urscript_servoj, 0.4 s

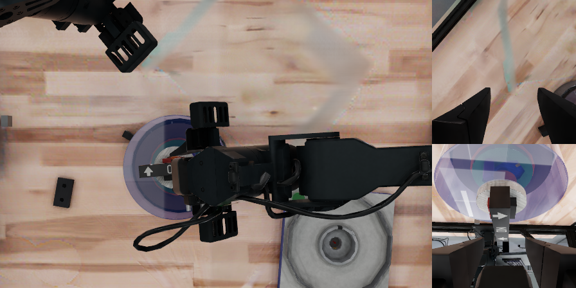R joints 4 107 87 -26 -1 -1, -35 56 191, -6 70 -72, -100 -8 1, 44. L joints 30 95 99 -72 0 -10, 182 129 239, 17 -29 -94, -77 -64 6, 38. Camera 4 6 856, 0 0 -100, 1 -100 0
servoj([0.0623, 1.8607, 1.5164, -0.4454, -0.0169, -0.0127]) # right
rq_move(116) # right
servoj([0.5161, 1.6649, 1.7193, -1.2509, 0.0056, -0.1803]) # left
rq_move(133) # left

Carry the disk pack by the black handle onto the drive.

servoj([0.0583, 1.9083, 1.5098, -0.3926, -0.0218, -0.0099]) # right
rq_move(130) # left
